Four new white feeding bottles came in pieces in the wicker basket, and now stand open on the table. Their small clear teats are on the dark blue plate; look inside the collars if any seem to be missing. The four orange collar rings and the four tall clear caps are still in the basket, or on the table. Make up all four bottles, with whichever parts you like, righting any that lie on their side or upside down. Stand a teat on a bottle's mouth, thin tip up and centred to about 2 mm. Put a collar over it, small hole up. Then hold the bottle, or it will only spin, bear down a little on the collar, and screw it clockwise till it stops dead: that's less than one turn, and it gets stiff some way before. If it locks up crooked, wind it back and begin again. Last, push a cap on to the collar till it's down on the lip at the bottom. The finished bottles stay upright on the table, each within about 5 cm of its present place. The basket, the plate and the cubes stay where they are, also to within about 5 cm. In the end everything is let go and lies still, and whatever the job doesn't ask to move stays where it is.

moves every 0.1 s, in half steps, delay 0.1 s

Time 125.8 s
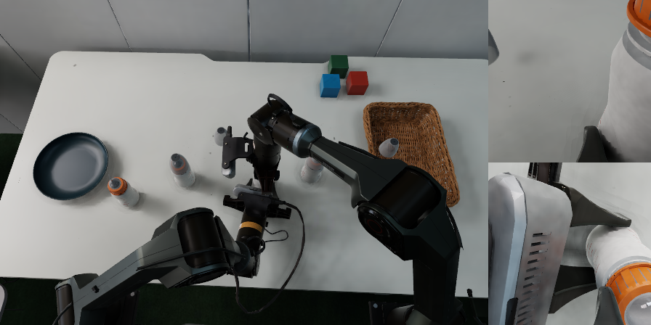C565 R507691330498600501512499599038 L507711331521537591597502477051

R502508498494644504490
R502508498496644504490
R502508498496644502490
R502508498496646502490
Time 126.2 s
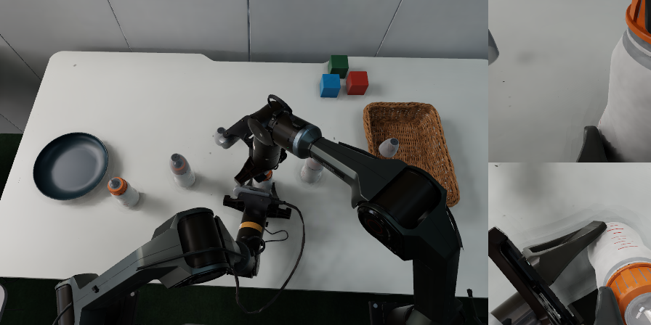C565 R507692330498600501580501559038 L507711331521537591597502477051

R504512500494646502490
R502512500496644504490
R502512500496644502490
R504512500494644502490
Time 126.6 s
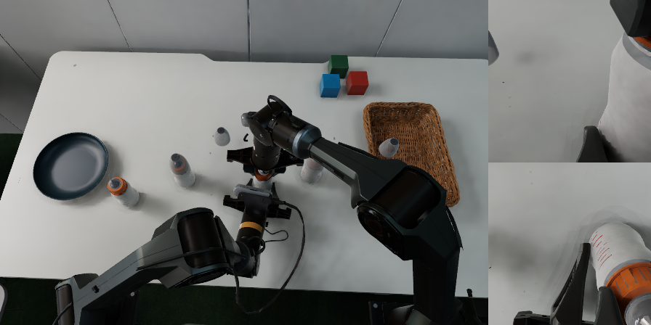C565 R507692330497600501598503482038 L507711331521537591597502477051

R504512500494646502490
R502512500496646502490
R500500500500500500490
R500500500500500500490
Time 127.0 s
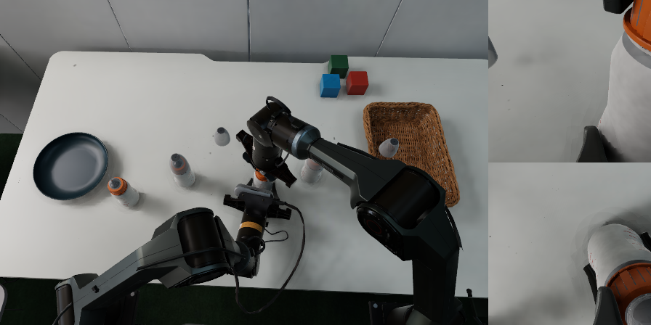C565 R507692331499600502567502426039 L508711331521537591597504476051

R498500500498492502490
R496502500500494502490
R496502500498534502490
R496502500498574504490
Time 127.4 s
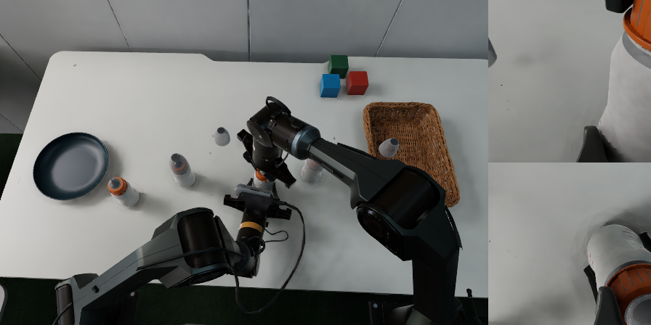C565 R507692331499600502566502425038 L508711331521537591597504476051

R498502500498572504490
R496502500498562506490
R494502498498544506490
R494500500498534506490
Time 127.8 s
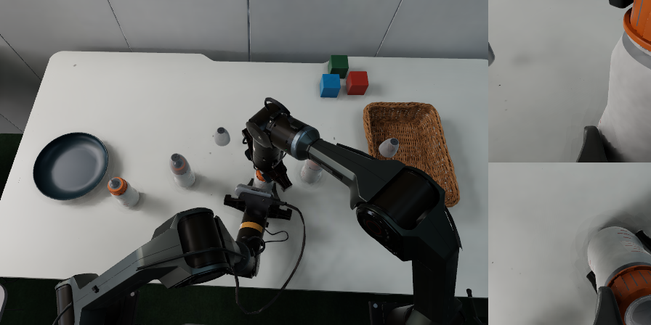C565 R508692331500600503552502414039 L508711331522537590597504475051

R494500500498530506490
R494500500498528506490
R494500500498526504490
R494500500498522504490
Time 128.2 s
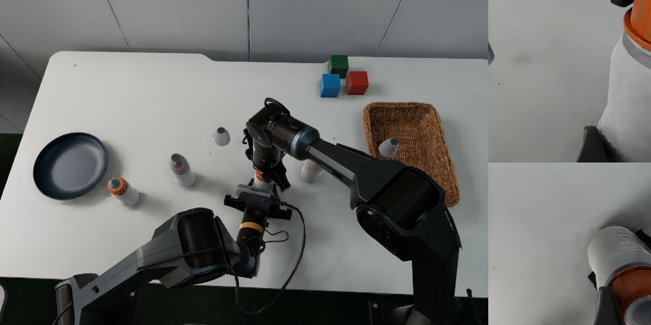C565 R508692331500600503548502412038 L508711331522537590597503475051

R494500500498518504490
R496500500500514504490
R496500500500512502490
R496500502500506502490
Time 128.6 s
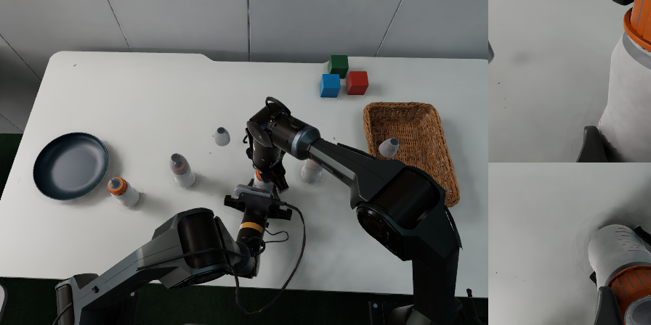C565 R508692331500600502542502409038 L508711331522537590597502475051

hold
hold
hold
hold
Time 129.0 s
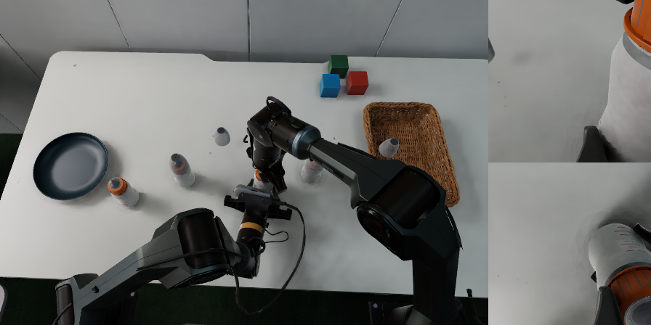C565 R508692330499600502538502407038 L508711331522537590597502476051

hold
R498500502502496500514
R498500502502496500512
R500500500502490498508
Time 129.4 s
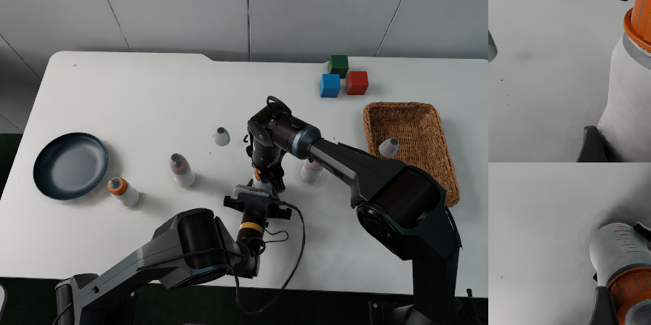C565 R507693331497600502533503406046 L507711331520537591598500478051

R508496499502482494500 L508500497500506506490
R510494499502482494500 L508500497500506506490
R508494499502484496500 L506500498500506504490
R506496500502488496500 L506500498
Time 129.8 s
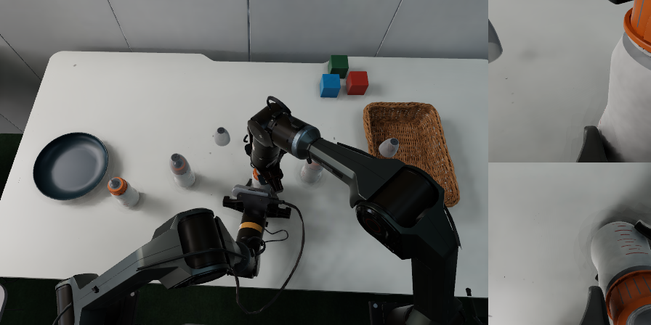C565 R506693331496600502534503406050 L507711331520537591598500479051

R506496498500492496500 L506502498
R504466498504496502507 L504502498
R504436498508498505507
R539416511515496507500
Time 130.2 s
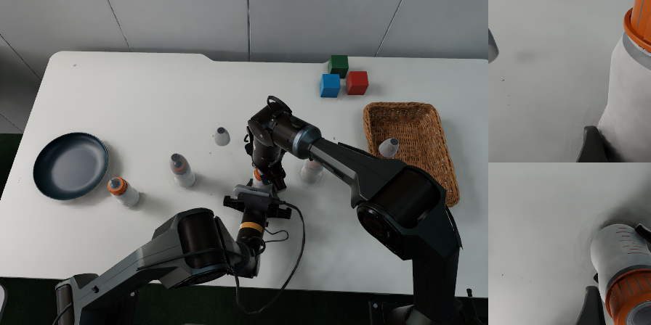C565 R507691331497600503538504407055 L508711331521537591597501477051

R576412523518494507500
R621436534518490501500
R648458548518488495500
R658480552517486491514 L487496513
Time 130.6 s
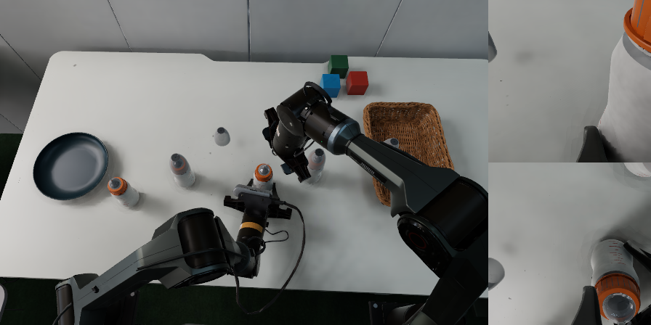C565 R520677334494599512542513410056 L508711331521537591597501477051

R658490552517484489514 L478494526500498502490
R658496550517484487507 L466494536
R658498550517482485500 L465496540
R658504550515482481500 L468502534
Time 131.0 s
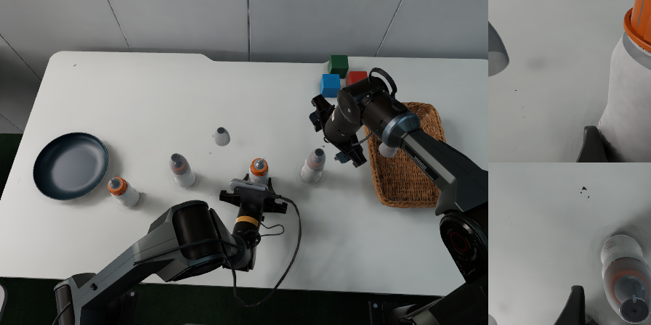C565 R550675343500598520551517416070 L503710336520537591597503478051

R658510550513482479500 L474504528
R647540546503482480500 L485502517
R637568545495482480500 L494502506
R613598537485484485500
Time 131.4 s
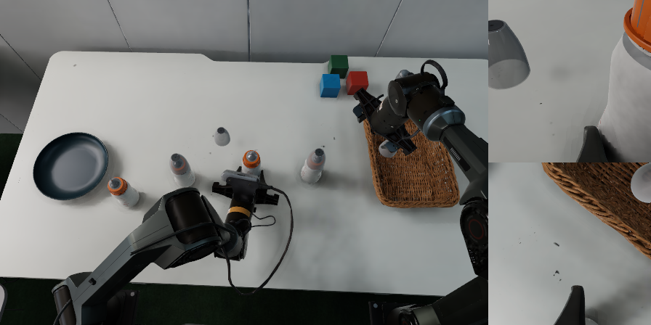C565 R573678349508597522559514421070 L500711340520537591597503478051

R594610530483486489500
R566592522485490493500 L498500498502500498523
R547572517490494497500 L498500498502500498523
R525540514 L498500500502500500517
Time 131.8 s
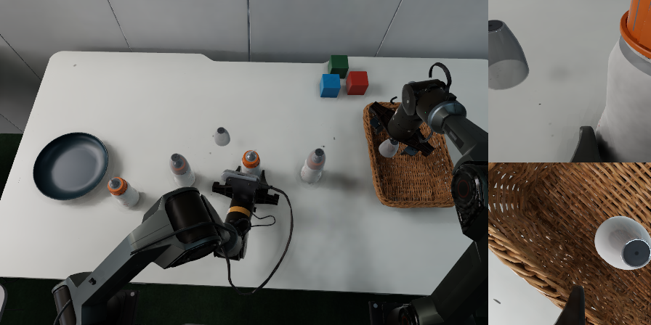C565 R587695352512599511566500424070 L500711340520537591597502477064

R511518513
R505506512 L492492472498500502500
R503502512 L488480447496500504500
R503502512 L475450427492502501500
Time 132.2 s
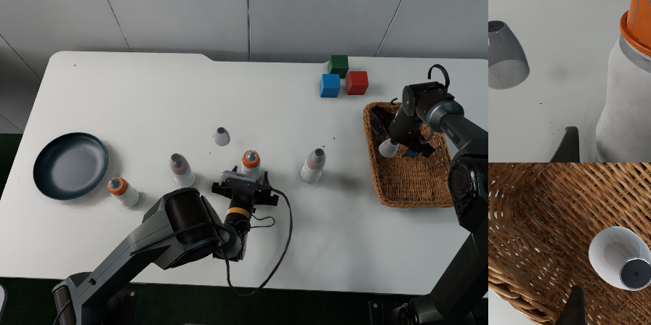C565 R589698352513599509566499425070 L500710338521537590597503477073

R503502508 L461424422488502499500
R502502504 L436406438483502491500
L417402451479504487500
L409416452475510486500
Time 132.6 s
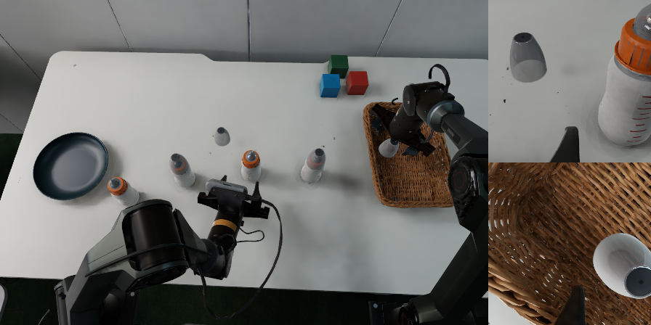C565 R590698353513599511566500425070 L492696327523542588597500475073

L410430444471514484500
L439456430461526481500
L468474418452534477500
L508492439445542494500
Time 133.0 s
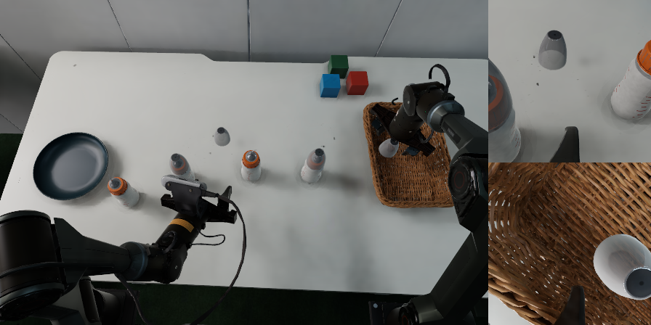C565 R590699353513599511566500425070 L478683318535553577594484469073

L534500462443548512500
L523506509446548532500
L513500513466532530500
L494502534469526542500
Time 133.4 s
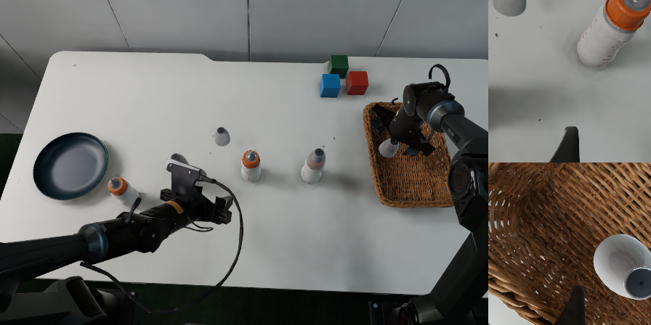C565 R590699353513599511566500425070 L480683314546574549587475457073

L486510561469520546500
L476512594467518550500
L482516617473514542500
L494522623474512534500
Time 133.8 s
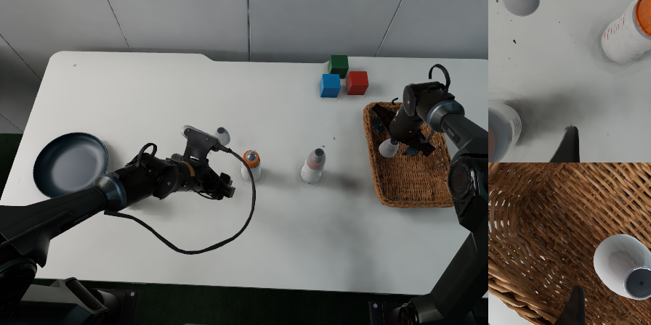C565 R590699353513599511566500425070 L479684327532589531586487450073

L501538628480510529500
L501550632484508527500
L496562625487504523500
L494568615489502521500
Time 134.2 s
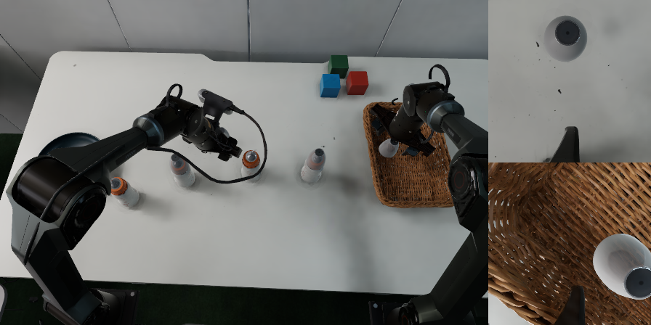C565 R590699353513599511566500425070 L480691349518596521586495449073

L489558583491502517500
L488546559493502515500
L490524529495502508500
L495506512496502504500
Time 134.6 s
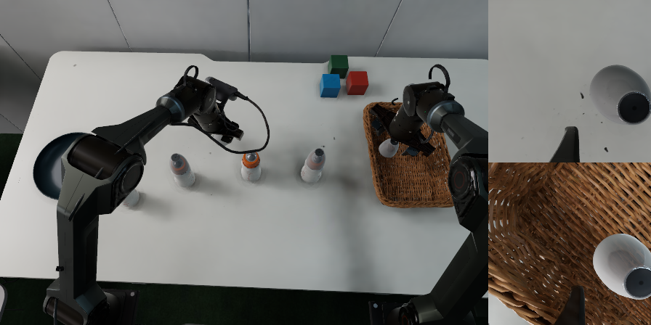C565 R590699353513599511566500425070 L478702364510598517586500450073

L498498502
L498496500
L500496500
L500496498
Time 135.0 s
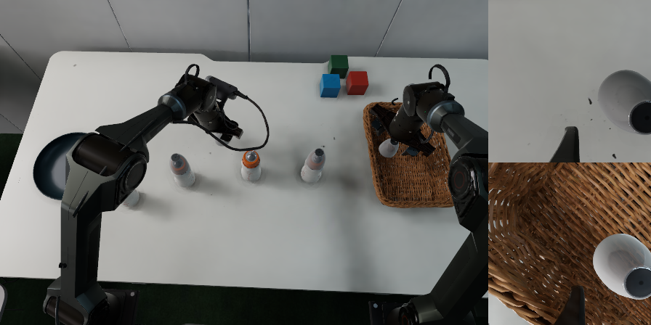C565 R590699353513599511566500425070 L478702365509598516586501450073

hold
hold
hold
hold
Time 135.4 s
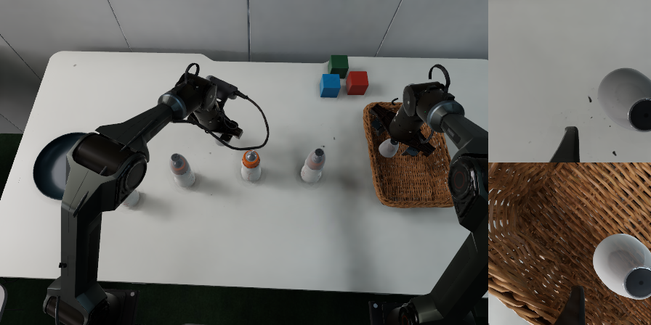C565 R590699353513599511566500425070 L478702364508598516586501449073

hold
hold
R502518504502500498482 L508518503500500500484
R504536506502500498482 L516534507500502500484
R509550509502500498491 L519548511502500500492
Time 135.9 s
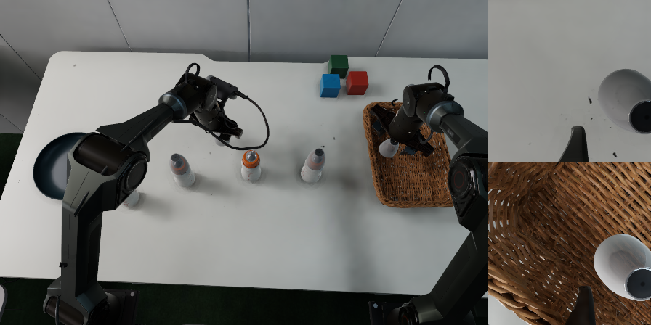C565 R590700353513599512566500425057 L478703365508599515586501449062

R511554509 L521554513
R511546509 L519546513
R509538509 L517536513
R506522506 L513520509
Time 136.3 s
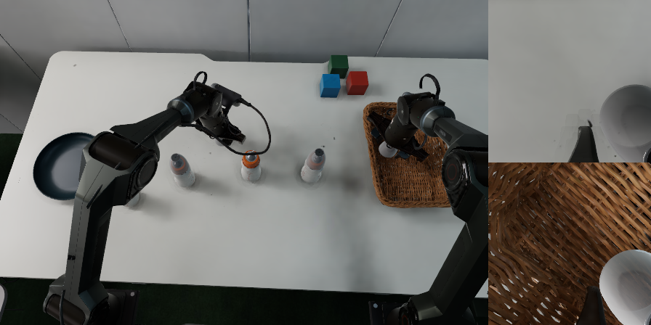C565 R591709354513598512566500425053 L480713366508599514585501448058

R504508504 L511506507
R504502504 L510498505
R502500502 L510498505
L508498505
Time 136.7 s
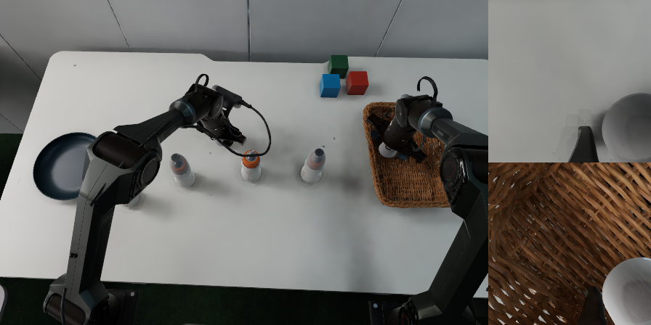C565 R591711355513598512566500425053 L480714366508599514585501448058

L508498503
L508498503
L506498502
hold
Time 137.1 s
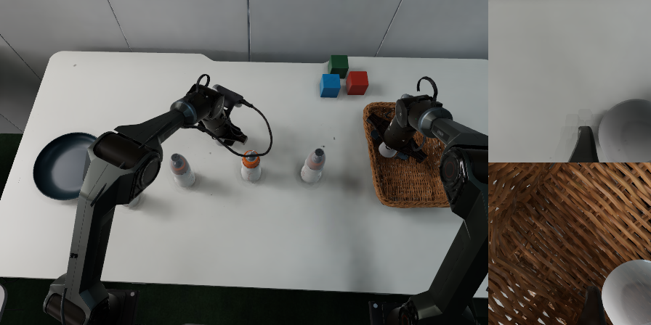C565 R591711355513598512566500425053 L481714367508598516586501448058

hold
hold
hold
R500500500500502500478 L500500500500500500472
R500500500500502500478 L498500500500500500472
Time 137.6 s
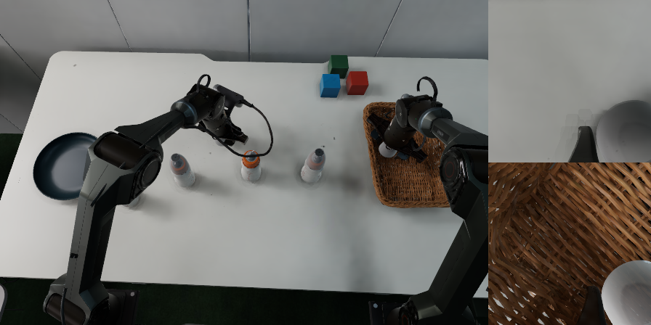C565 R591711355514598512566500425048 L481714367508598516586501448052

R500500500500500500487 L498500500500500500485
R500500500500500500488 L500500500500500500488
R500500500500500500488 L500500500500500500488
L498500500498500500488
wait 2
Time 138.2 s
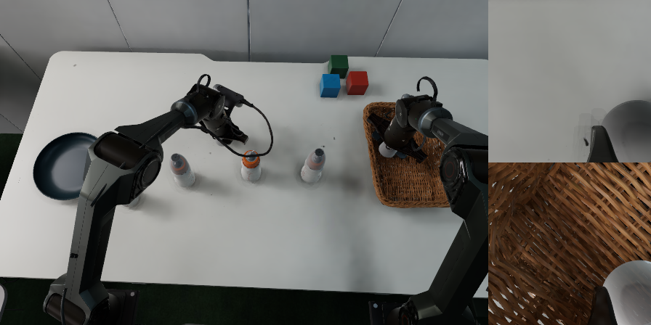C565 R591711355514598512566500425044 L481714367509598516586501448043

R500470500500498500490 L496474496
R498438502 L496446494
R478406503500486500490 L465414486500496500490
R454384507500476500490 L437388480504490498490
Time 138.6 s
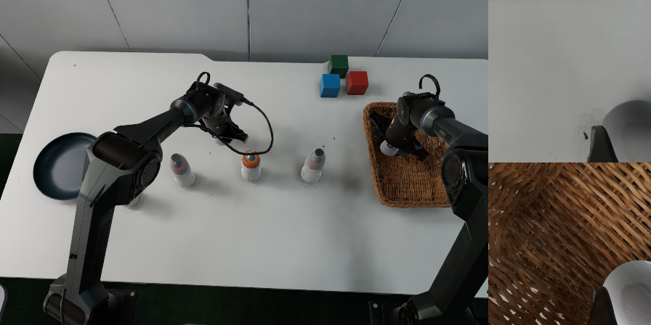C565 R592706355514598513567500425044 L481710366508599515586501448043

R404400510500452500490 L409386464504482498490
R362424509498430502490 L389398451500478500490
R338440501498416502490 L381416434498476500490
R331446493498412500490 L379426424498474500490
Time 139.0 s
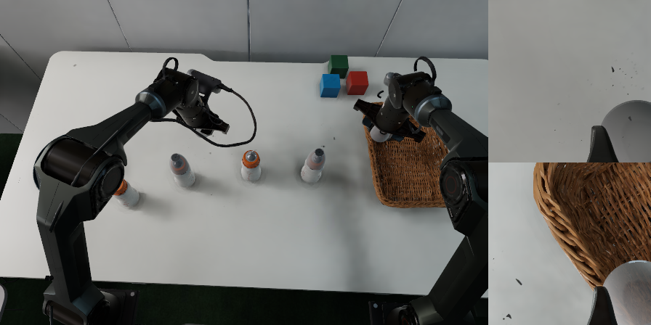C565 R577692357510598516585500447044 L467691361508598519590501456043

R333444483500412500490 L378436416498472500490
R336442475500412500490 L380442412498472500490
R339442461502412500490 L383454404496470500490
R340444450502412500490 L385464395496468500490
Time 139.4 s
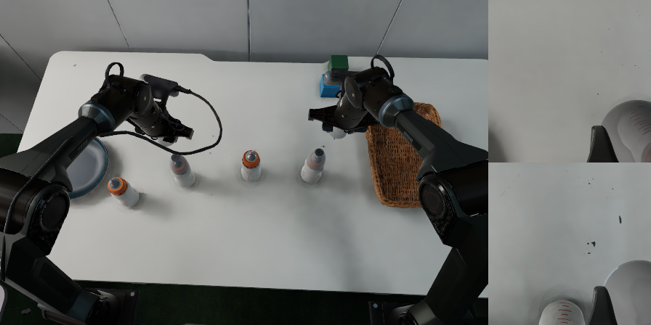C565 R549685355502598519600499495044 L448680348505598520595502469043

R343450436500410500490 L392478383496466498490
R345454428500410500490 L399486374494466498490
R356464419498414500490 L416498375494468498490
R366470417498418500490 L432504378496468498490
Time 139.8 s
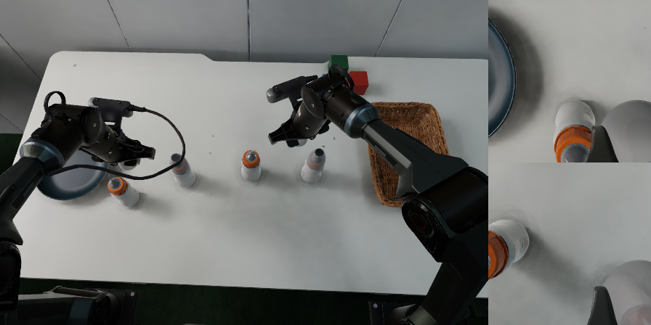C565 R524679346493598518590498544044 L429675330501598520599502487043

R399478429496434500490 L453508403496474498490
R424486443496450500490 L469510424496480498490
R458492467496472500490 L485506455498488498490
R481496483496486500490 L494504474498494498490
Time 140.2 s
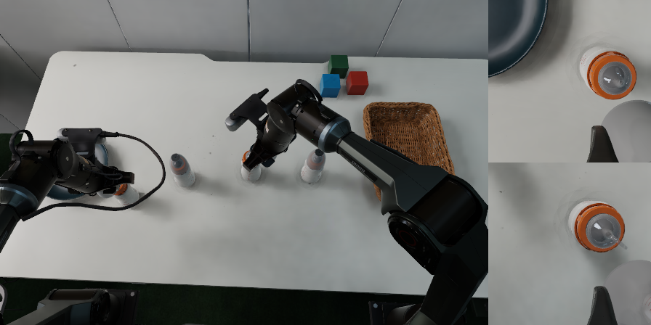C565 R508676335488598514568498573044 L421675315498598519600502500043

R491496491 L499504486
R495494492 L499504490
R495494492 L499504490
R493494492 L499504490
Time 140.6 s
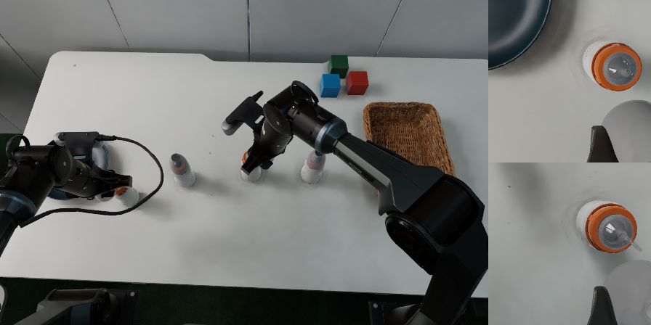C565 R507677334488598513566499575044 L421675314498598519600502501043

R496496494 L501502492
R496496496 L502502494
hold
hold
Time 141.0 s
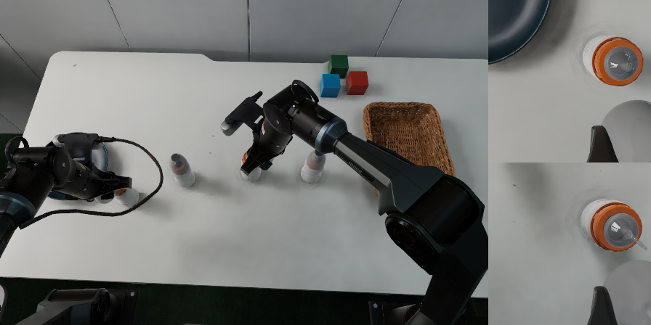C565 R507676334487599511565500576044 L421676313499598518600501502043

hold
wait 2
R479500517504500502490 L500502528
R460502533506498504490 L500502554
R456524535 L498520566
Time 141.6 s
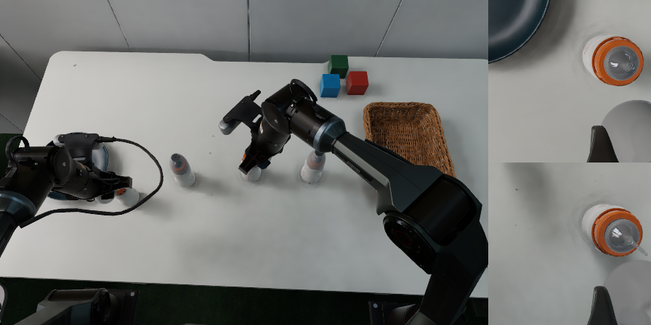C565 R504676335486598512565500576044 L421676314499599517600501502043

R464546530 L498538566
R481558521498502498490 L499552546
R489558517498502498490 L500554532
R495536512 L499538520
